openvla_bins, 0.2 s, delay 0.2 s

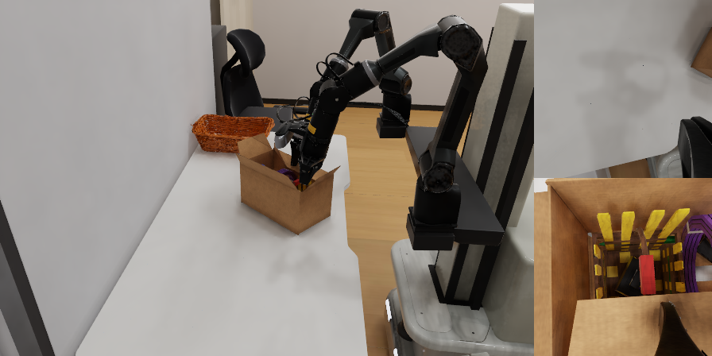R 94 -40 1293, -31 93 21, -67 -37 64, 32. L 88 2 1044, -22 80 55, 32 -47 82, 0. Camera 758, 0 -87 -49

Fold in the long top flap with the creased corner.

126 111 123 129 124 128 82 147 134 153 131 132 126 0
